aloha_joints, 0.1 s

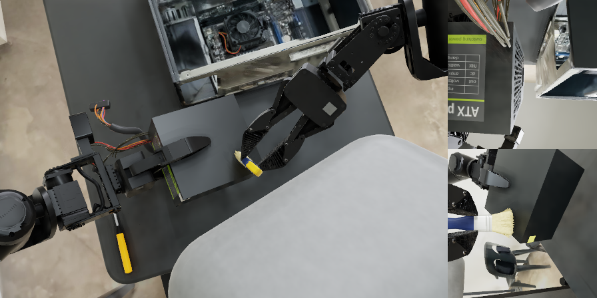R joints 53 -131 -26 -124 130 25 -34, 231 -28 286, -39 74 -55, -83 -54 -15, 20. L joints -42 71 -81 -115 129 25 -15, 291 32 186, 14 -95 -28, 2 -28 96, 89. Camera 154 41 883, 18 -5 -98, -29 -96 0
[-0.731, 1.232, -1.409, -2.008, 2.259, 0.442, -0.268, 0.96, 0.929, -2.278, -0.460, -2.167, 2.277, 0.433, -0.590, 0.22]

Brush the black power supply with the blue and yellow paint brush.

[-0.731, 1.232, -1.409, -2.008, 2.258, 0.442, -0.267, 0.52, 0.922, -2.241, -0.425, -2.150, 2.307, 0.452, -0.617, 0.00]
